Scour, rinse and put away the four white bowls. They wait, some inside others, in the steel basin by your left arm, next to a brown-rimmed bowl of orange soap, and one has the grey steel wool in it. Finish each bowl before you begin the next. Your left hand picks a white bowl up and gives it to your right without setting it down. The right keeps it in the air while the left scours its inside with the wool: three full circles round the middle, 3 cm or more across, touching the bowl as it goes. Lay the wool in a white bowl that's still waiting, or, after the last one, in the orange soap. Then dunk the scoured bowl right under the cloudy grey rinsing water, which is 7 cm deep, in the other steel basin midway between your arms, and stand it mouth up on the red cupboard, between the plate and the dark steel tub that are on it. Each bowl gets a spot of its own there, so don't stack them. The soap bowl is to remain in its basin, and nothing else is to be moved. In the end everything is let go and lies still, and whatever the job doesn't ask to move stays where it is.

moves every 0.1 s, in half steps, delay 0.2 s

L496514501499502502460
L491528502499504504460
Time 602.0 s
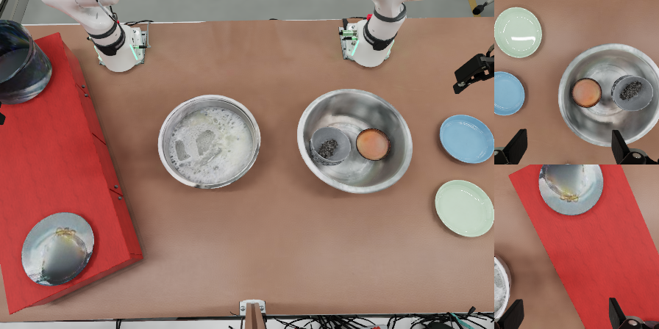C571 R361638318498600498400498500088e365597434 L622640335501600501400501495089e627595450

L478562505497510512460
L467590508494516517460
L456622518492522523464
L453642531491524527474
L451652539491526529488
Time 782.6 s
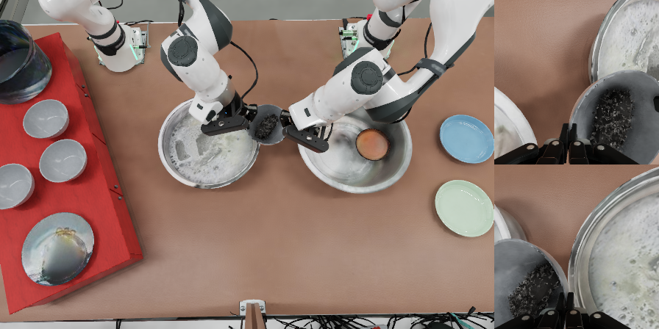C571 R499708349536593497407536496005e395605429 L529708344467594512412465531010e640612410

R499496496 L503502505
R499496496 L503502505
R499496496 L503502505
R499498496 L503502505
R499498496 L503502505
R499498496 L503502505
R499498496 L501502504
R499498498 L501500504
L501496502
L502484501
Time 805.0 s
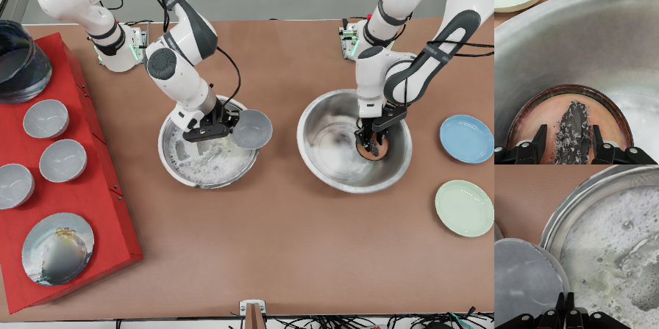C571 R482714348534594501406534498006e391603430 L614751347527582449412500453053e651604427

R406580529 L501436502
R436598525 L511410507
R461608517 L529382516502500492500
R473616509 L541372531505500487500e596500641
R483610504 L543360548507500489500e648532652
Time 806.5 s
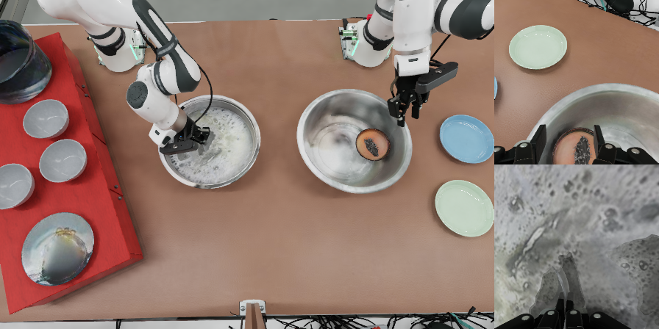C571 R459749352535594501406535498005e392607423 L620700347526580446413495451054e680613467

R497514497 L493522533512504495500
R497512497 L495518528509504496500
R497512497 L500512516505502495500
R497512497 L502508507
R496510499 L502504501
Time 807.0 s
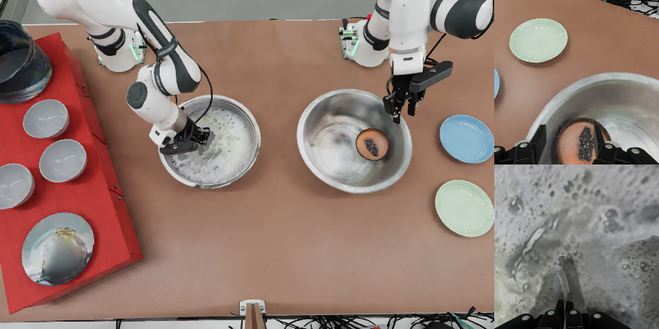C571 R460749352535594501406535498005e392607422 L619703351527582449412499452054e680613468

R498508501
R498506501 L499502496
R498506501 L499502496
R497506503 L499500496
R497506503 L499500496
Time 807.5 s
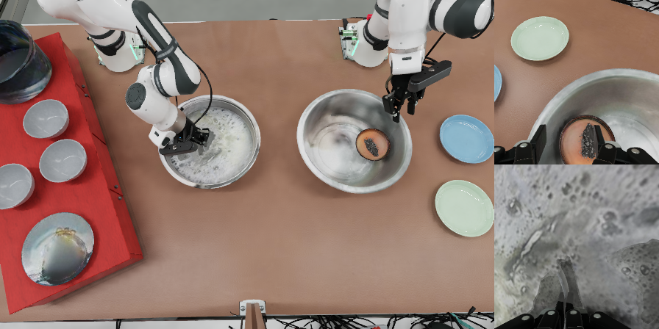C571 R459750352536593500407536498005e392608421 L619703352527582449412500453054e680613469

R497506503 L500498494
R497506503 L500496494
R497506503 L498496493
R497506503 L497498495
R497506503 L497500497
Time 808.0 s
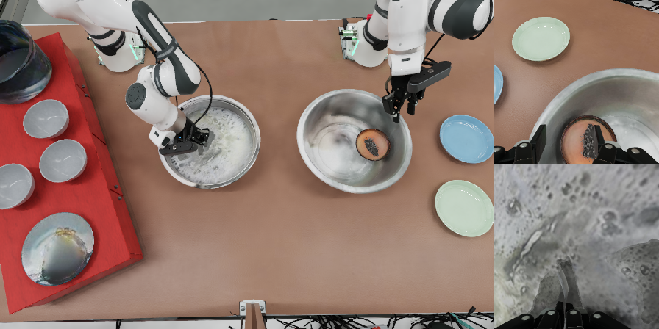C571 R459750352536593500407536498005e392608421 L619704352528582450412501453054e679612468

R497506503 L496500499
R497506503
R497506503
R497506503
R497506503
R497496503
R497488503
R499464502502500509495
R499442502502500517495
R501408504502500533495
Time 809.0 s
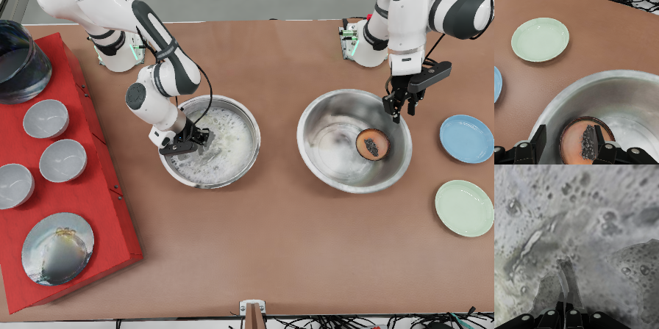C571 R459750352536593500407536498005e392607422 L619703352528582449412501453054e679612468

R504380507501502546495
R508354508498504555495
R509340506496504563495
R504338501495506567495
R500342492494506571495
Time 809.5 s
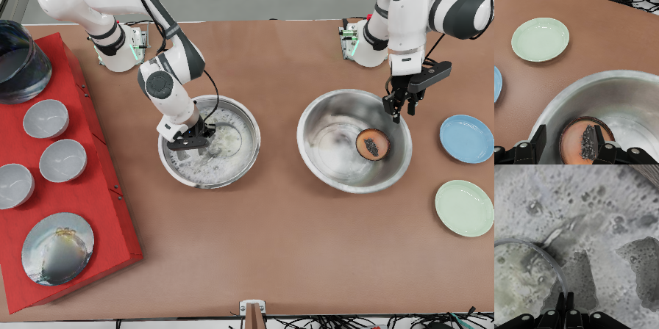C571 R461738353511599502401512495005e393605427 L619703352528582449412500453054e679612468

R496350483491506574495
R497356472489506576495
R491370464488506571495
R483380461485508564495
R451398458486508544495
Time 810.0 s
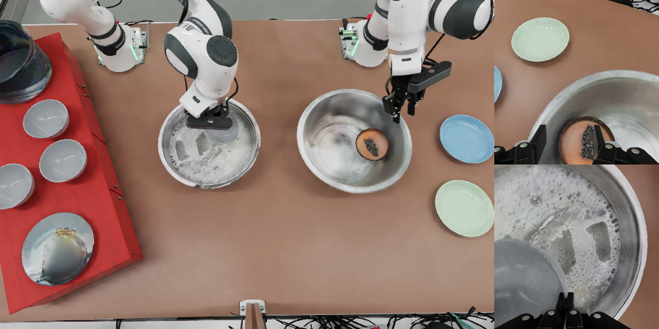C571 R462712357469595503405469493005e398606430 L619703352528582449412500453054e679612468

R418406458485508527495
R371418462487510503495
R332422471489508485495
R302426482491506471495
R286432498493504463495
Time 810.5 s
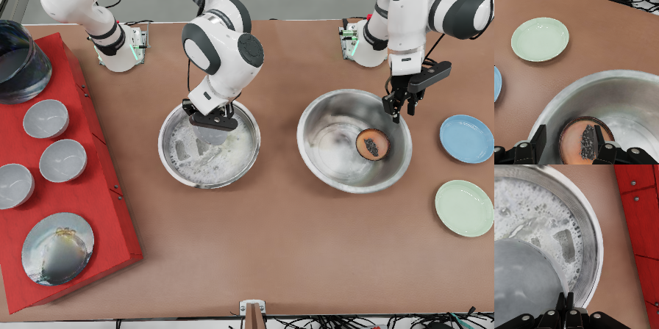C571 R456702351452588502412453495005e402610429 L619703352528582449412500453054e679612468

R283440516494504459495
R294450529495502455495
R305458534498502454495
R314462532498502452495
R321464530498504452495
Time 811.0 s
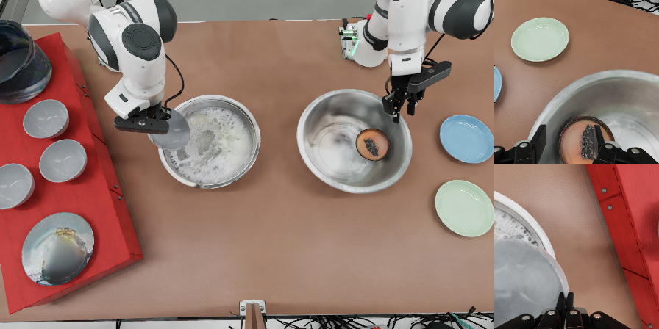C571 R422694344473596500404473497005e376597440 L619703352528582449412500453054e679612468

R326466525498504452495
R331466522498502452495
R337466522498502452495
R340466518498502452495
R345466516498502452495
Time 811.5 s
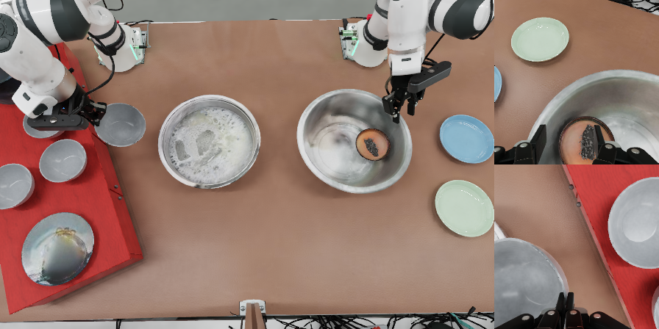C571 R387690344501600502400501497005e355595455 L619703352528582449412500453054e679612468

R347468516497502456495
R347470516500502459495
R348470512500502467495
R348470506502500476495
R345480499504500486495
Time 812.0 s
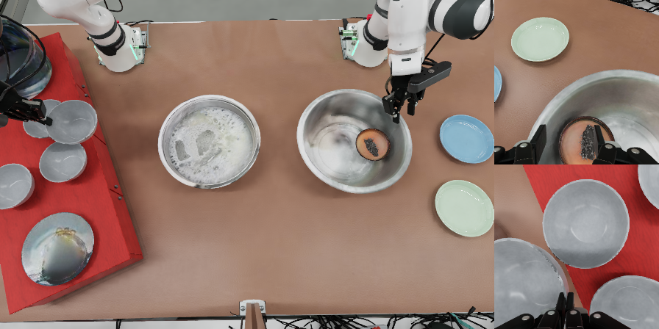C571 R354688344528596500404528498005e346596460 L619703352528582449412500453054e679612468

R340490494506500493495
R340498489507500498495
R336502488508500502495
R336504486509500504495
R338506487511500507495
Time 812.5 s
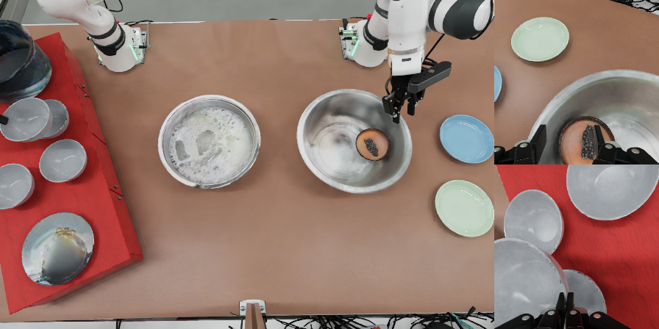C571 R324687344538592496408538497005e347597451 L619703352528582449412500453054e679612468

R348518489513500507495
R357532494514500508495
R389548498514500504495
R415552501510500501495
R450548503507500498495
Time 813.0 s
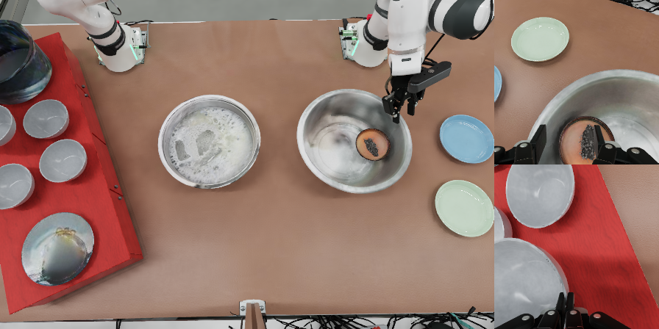C571 R295693341535593497406535497005e358603422 L619703352528582449412500453054e679612468

R472540505505502495495
R491532504
R497528503
R499520504
R500514506
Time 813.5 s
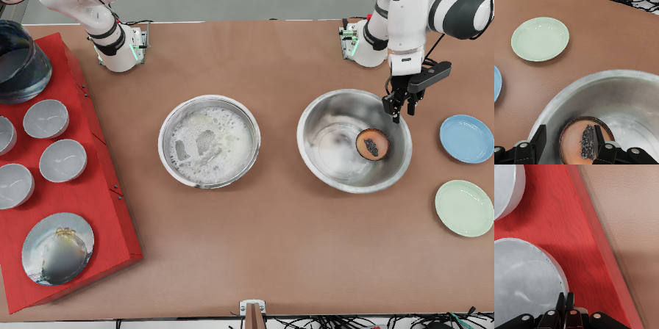C571 R286708341535594502406535497005e356612407 L619703352528582449412500453054e679612468

R502508509
R504502509
R506502510
R506504510
R506506510
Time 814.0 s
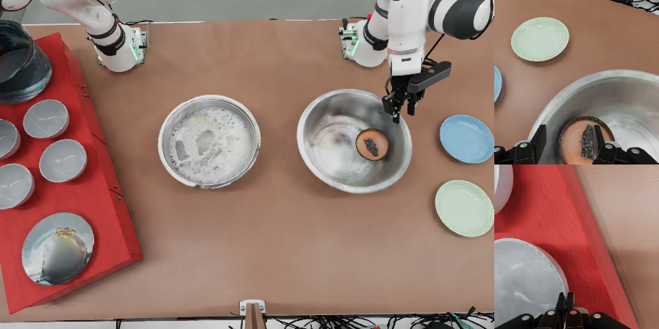C571 R285712340535594502406535497005e355614405 L619703352528582449412500453054e679612468

R506506510
R506506510
R506506510
R506506510
R506506510
R506506510
R506506510
R506506510
R506506510
R506506510501504498517
R506506510501504498517
R506506510501504498517
R505502512501504498506
R501494511
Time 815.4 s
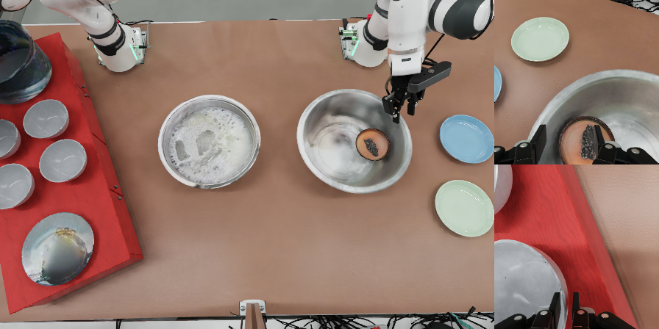C571 R286714340535594502406535497019e355614405 L619703352528582450412500453054e679612468

R500488506
R501486504
R503486503
R506488502
R508488500
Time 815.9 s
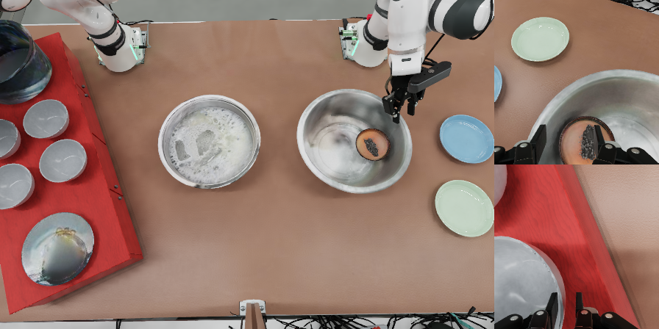C571 R285715342535594502406535498023e355614405 L619703352528582450412500453054e679612468

R510492501
R508492502
R507494504
R501484502
R495474503
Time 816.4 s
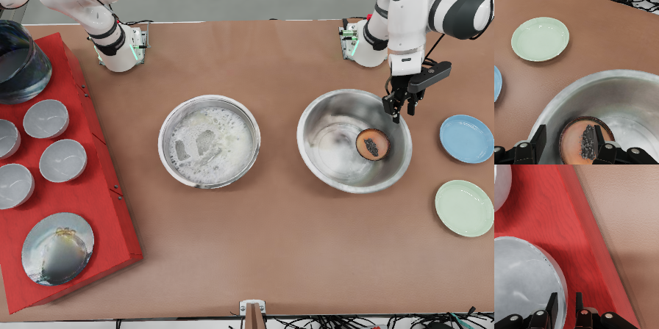C571 R285713341535594500407535498023e355613406 L619703352528582450412500453054e679612468

R491446504
R485418502
R488382505
R492358508505498503500
R502350515505498503500
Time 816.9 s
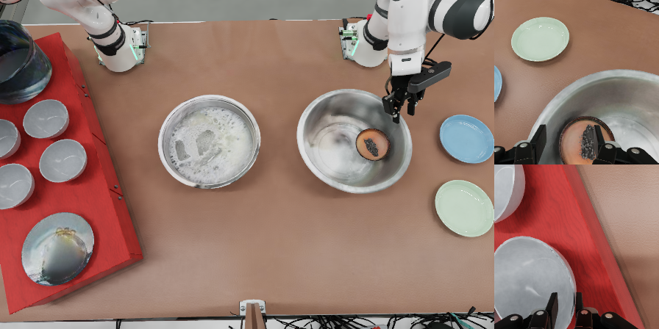C571 R285706341537593498407537498023e354611409 L619703352528582450412500453054e679612468

R512350518507498504500
R514380518507498506500
R512408516509498506500
R505448512508498508500
R499476510510498509500
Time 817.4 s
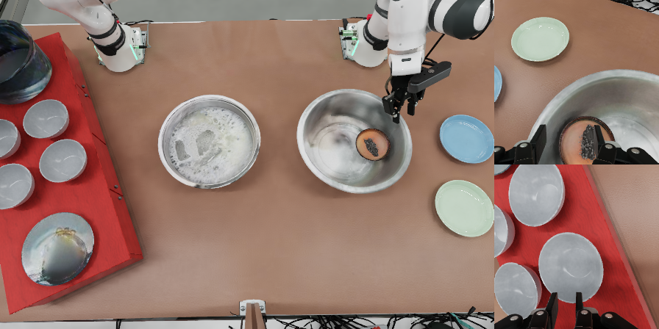C571 R288680343539592497408539497023e353605417 L619703352528582450412500453054e679612468

R494494509510498509500
R492500508511498507500
R490500508511500507500
R490500506511500507500
R488500505510500509500
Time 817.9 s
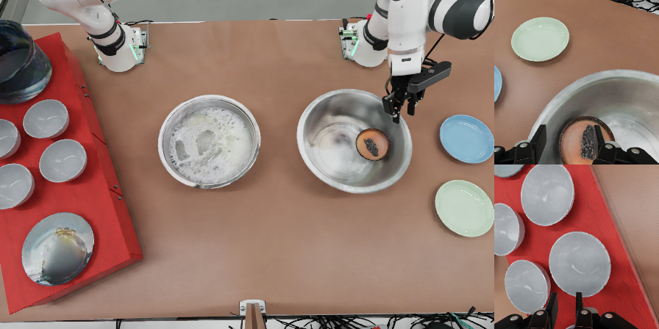C571 R289675343539592497408539497023e353604421 L619703352528582450412500453054e679612468

R491500504508498508500
R492500498505498505500
R495502497
R494504498
R494504500
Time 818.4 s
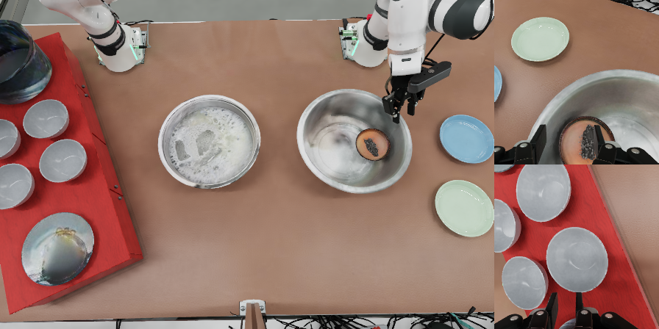C571 R289674344537593500407537498023e354604420 L619703352528582450412500453054e679612468

R496504501
R496502501
hold
hold
hold
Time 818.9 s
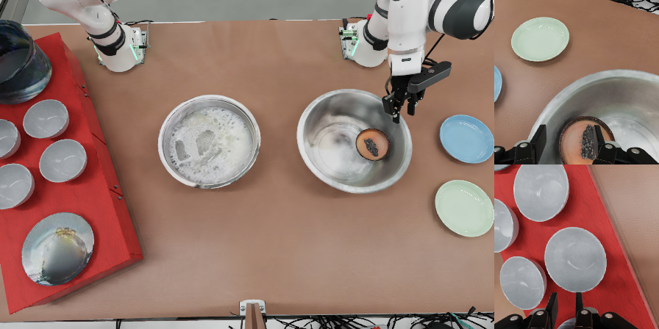C571 R289675344536593501407536498023e354604420 L619703352528582450412500453054e679612468

hold
hold
hold
R503500497
R503500497
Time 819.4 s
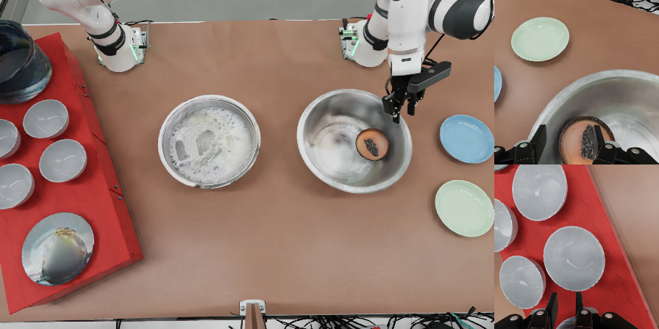C571 R288675345536593501407536499023e354604419 L619703352528582450412500453054e679612468

hold
hold
hold
hold
hold
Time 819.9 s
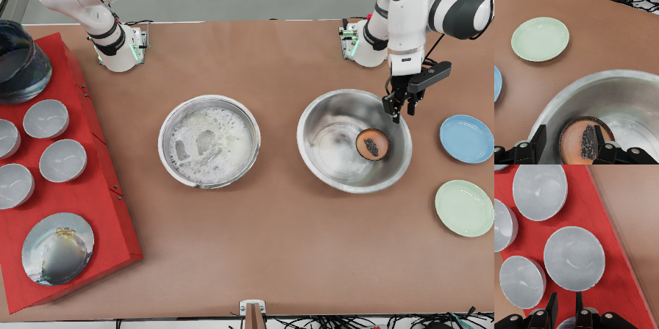C571 R288675344536593501407536499023e354604419 L619703352528582450412500453054e679612468

hold
hold
hold
hold
hold
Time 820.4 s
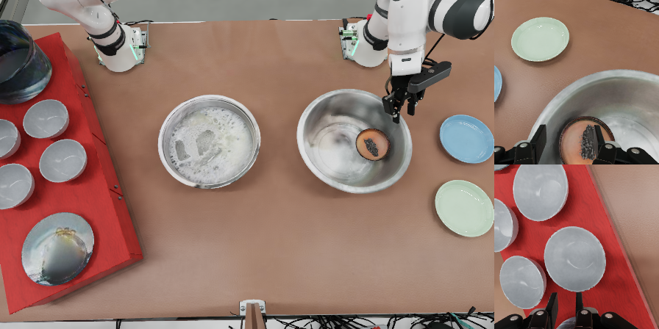C571 R288675344536593501407536498023e354604419 L619703352528582450412500453054e679612468

done
